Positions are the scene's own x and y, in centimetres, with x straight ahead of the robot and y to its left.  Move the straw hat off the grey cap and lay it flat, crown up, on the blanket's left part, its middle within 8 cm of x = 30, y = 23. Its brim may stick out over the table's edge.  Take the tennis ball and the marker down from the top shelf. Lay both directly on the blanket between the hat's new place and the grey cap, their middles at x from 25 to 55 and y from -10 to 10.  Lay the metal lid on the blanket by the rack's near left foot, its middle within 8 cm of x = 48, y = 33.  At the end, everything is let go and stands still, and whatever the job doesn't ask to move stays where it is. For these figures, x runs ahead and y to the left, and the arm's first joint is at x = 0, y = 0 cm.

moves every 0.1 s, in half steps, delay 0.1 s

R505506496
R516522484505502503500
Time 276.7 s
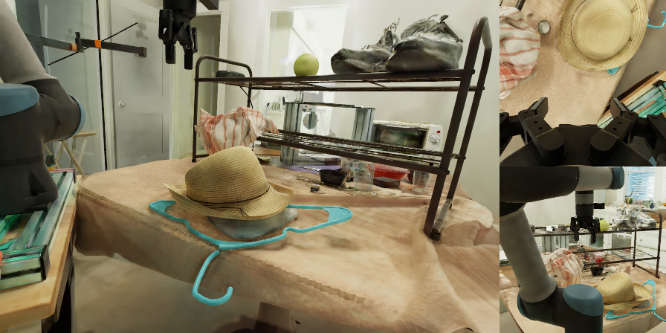C513 R455487417502600501480501402085

R533548464510506506500
R552580438516510509500
R567610409524514510500
R576636382532518509500
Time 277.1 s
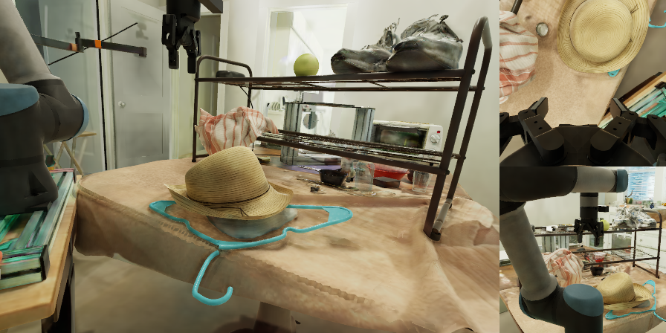C513 R457490415501600503479503402085

R575656356538522506500
R568668336543526502500
R556672322545528494500
R538670316547530488500
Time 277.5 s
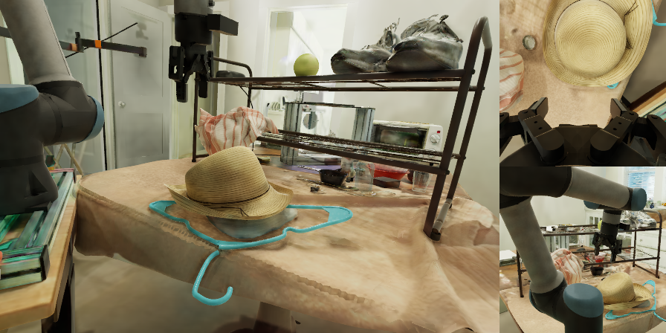C513 R468508398498598518469517406085

R521662318544532480500
R506648327540532475500
R493630345535532472500
R486610366529530471500
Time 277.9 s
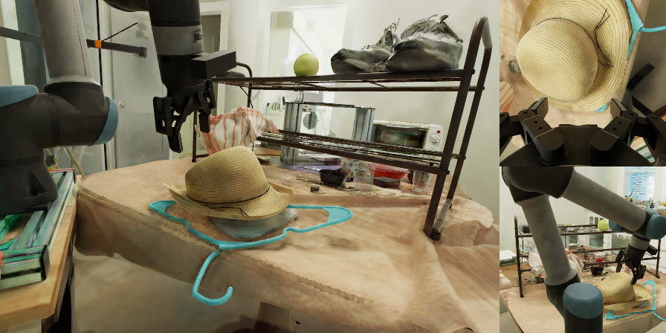C513 R472527376508593536460536416085

R481588394522526474500
R483564423515520479500
R486542452510512487500
R492526474507508492500
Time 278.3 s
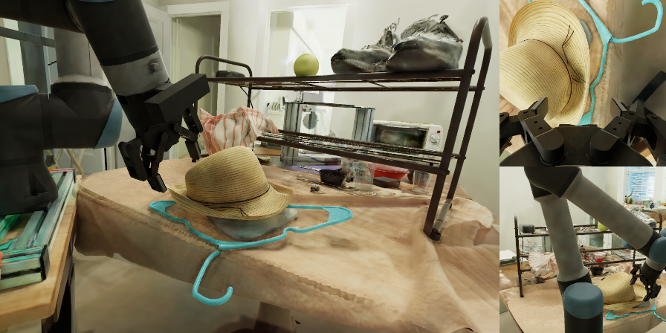C513 R471538362523588543456548424085

R494514490505504496500
R495510497
R497506501
R496506502
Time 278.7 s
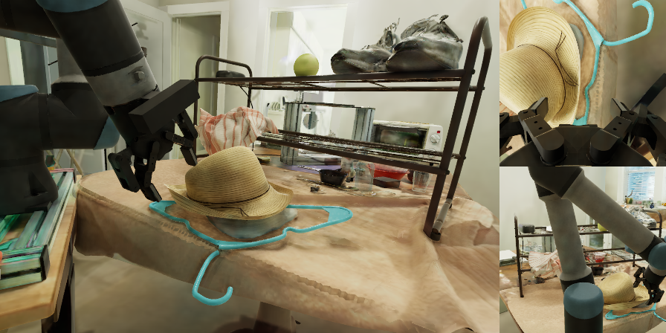C513 R470540359526586544455551426085

R498504503
R498502503
hold
hold
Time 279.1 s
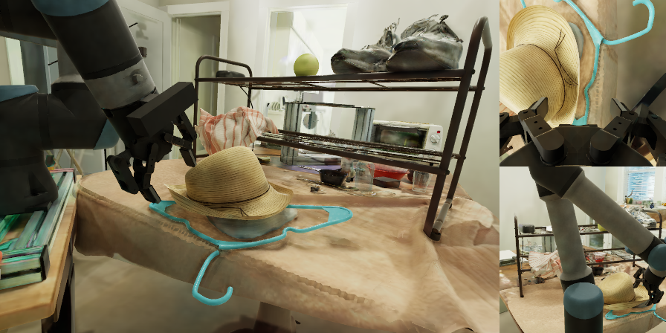C513 R470541359526586544455551427085

hold
hold
R504508505499500502460
R506518510499500502460
R508526514499500502460
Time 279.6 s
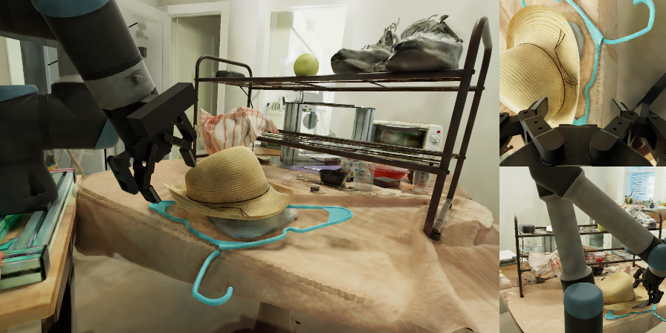C513 R470541360526586544455551427084

R510530515
R511530516500500500467
R511528516500500500482
R510524515500500500491
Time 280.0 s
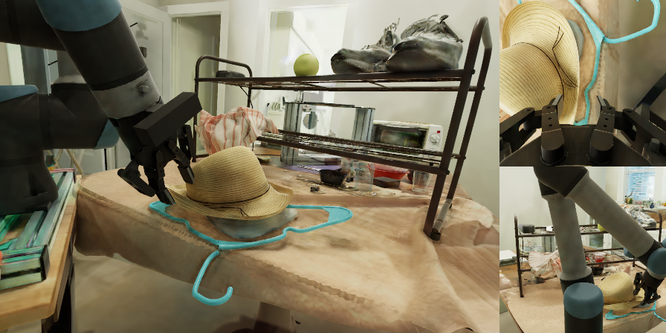C513 R471544361526586544455551427045

R508522514500500500491
R506520513
R507520511
R507518511
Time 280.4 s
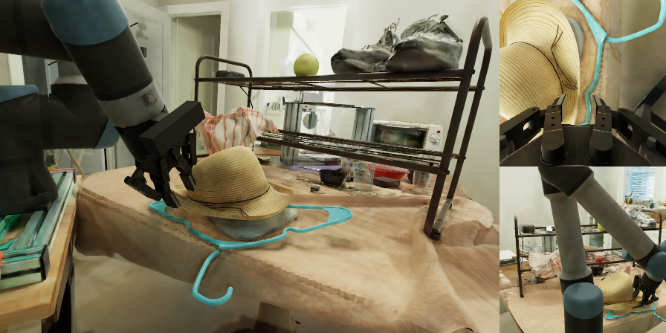C513 R472547363526586544455551427036

R506518510
R506516510
R505514507
R505512507
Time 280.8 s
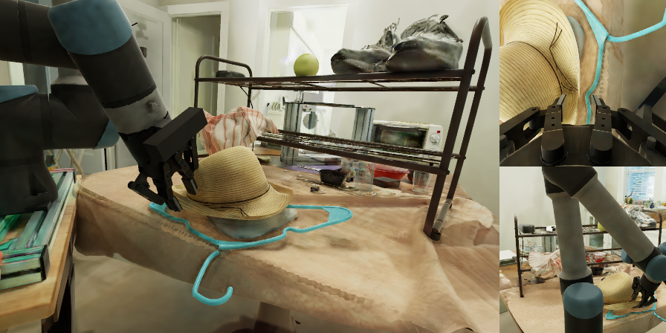C513 R472549364526586544455551427035

R505512507
R505510507
R503510506
R503508506
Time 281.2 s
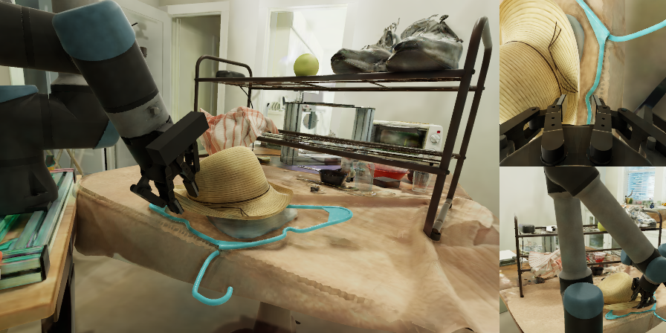C513 R473550364526586544455551427035

R504508505
R504508505
R504508505500502500500
R504508505
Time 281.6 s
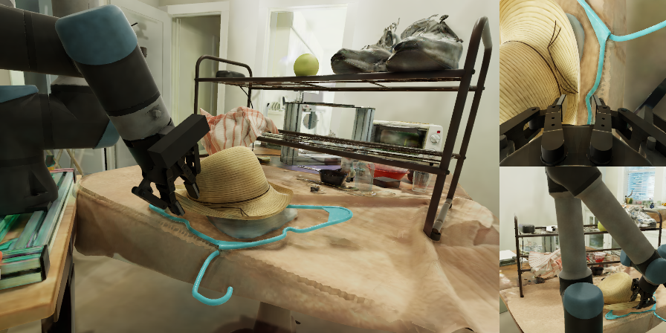C513 R473551365526586544455551427035

R503508506
R503508506
R503508506
R503508506
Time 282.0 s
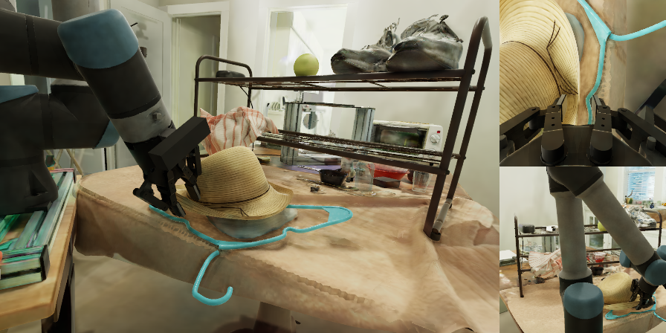C513 R473552366526586544454551427035

R502506504
R502504504
hold
hold
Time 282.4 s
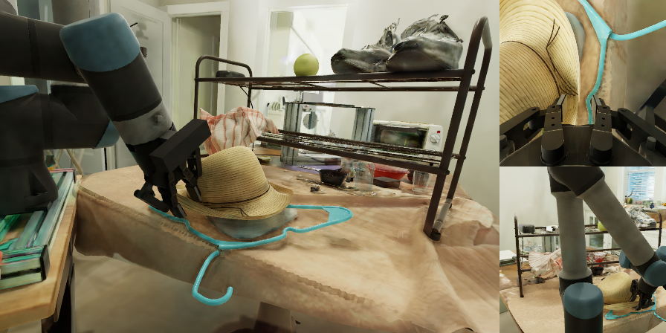C513 R474553366526586544454551427035

hold
R502500501502500501464
R500500500502500501464
R500500500500500500464
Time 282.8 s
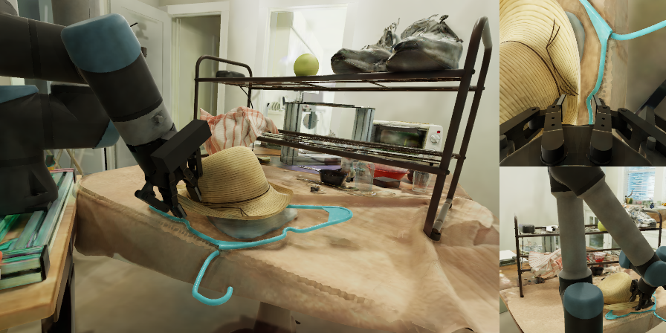C513 R474553366526586544454551427035

hold
R501498498500500500480
R501498498500500500494
R501498498500500500494
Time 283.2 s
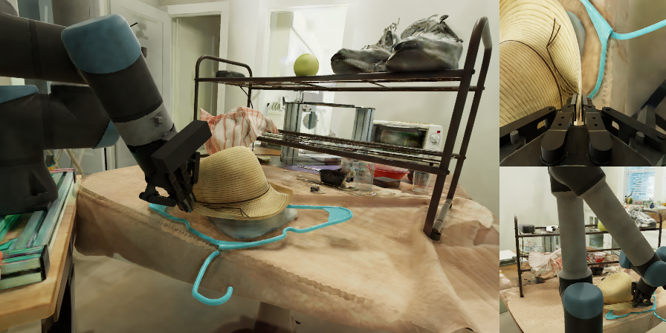C513 R474553366526586544454551427006

R501500498500500500494
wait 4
R498488499500496500494
R497476498500490500494
R494464499500486500494
R494464499500486500494
R489466496500474500494
R482468494500462500494
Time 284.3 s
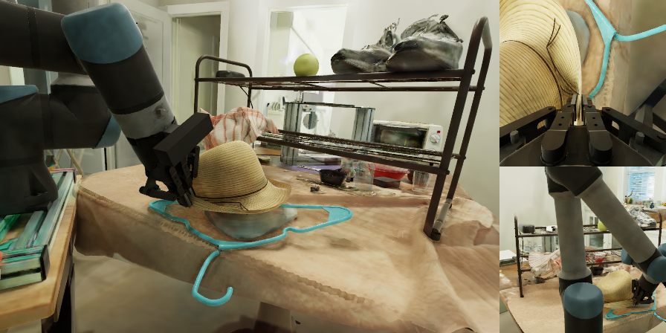C513 R473550366524586545457551426006

R477474491499452502494
R476476490499444502494
R473480491499440502494
R473484491502438501494
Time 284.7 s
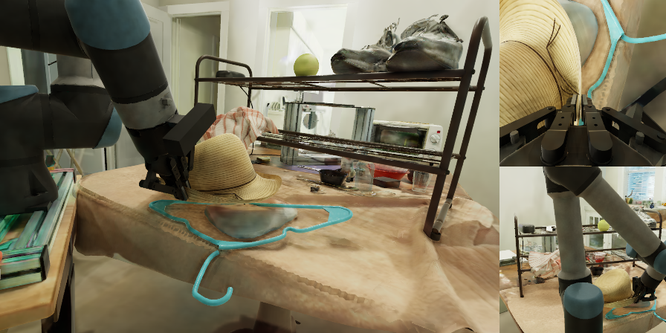C513 R471547365515586549471551419006

R478488494502450501494
R479490492502454501494
R481492493502456501494
R482492494502460501494
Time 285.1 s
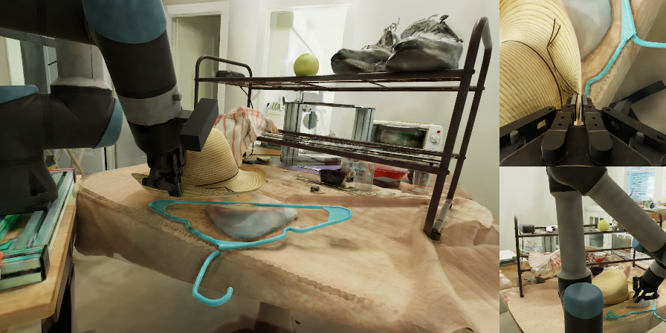C513 R468545364504586551490551415006

R482492494501460503494
R482492494501462503494
R484492495501464503494
R484494495500468500494
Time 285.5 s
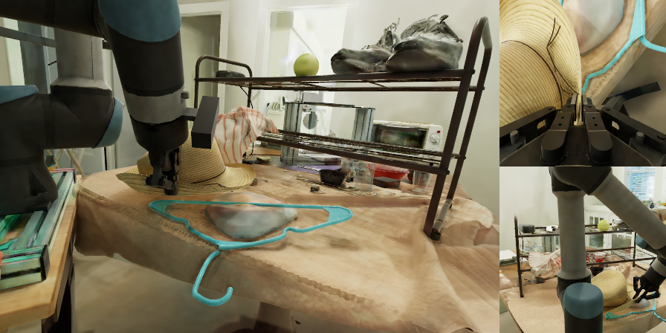C513 R466544363495586551503551414006

R486494496500470500494
R486496496500472500494
R488496497502474501494
R489496498502476501494
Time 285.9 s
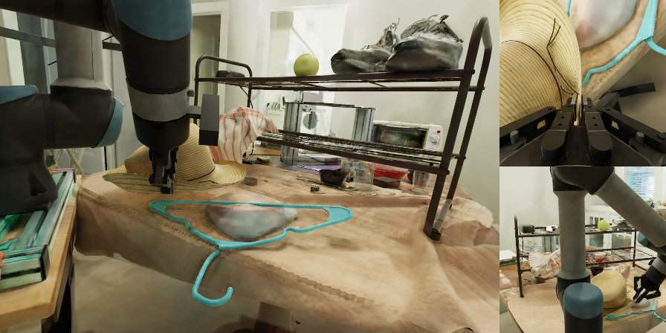C513 R465543362489586550513551415006

R490496497502478501494
R490496497502480501494
R492496498500484500494
R492496498499484502494
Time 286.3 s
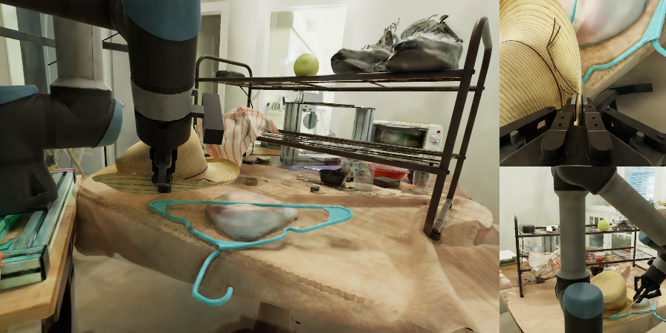C513 R464543362484585549521552417006

R494496499499484502494
R491496499499484502494
R491498499500482500494
R491498499502482501494
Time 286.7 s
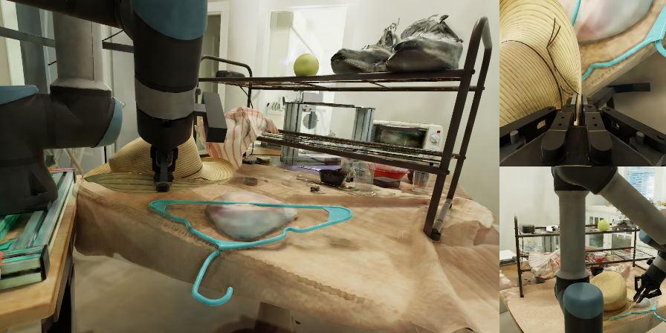C513 R463542361480586548527552419006

R492498498502482501494
R492496498502482501494
R494496499500486500494
R494498499500490500494
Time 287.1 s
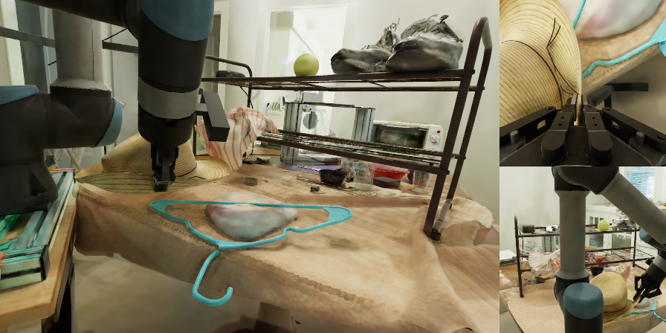C513 R462542361477585547532552421006

R496498500500494500494
hold
hold
hold
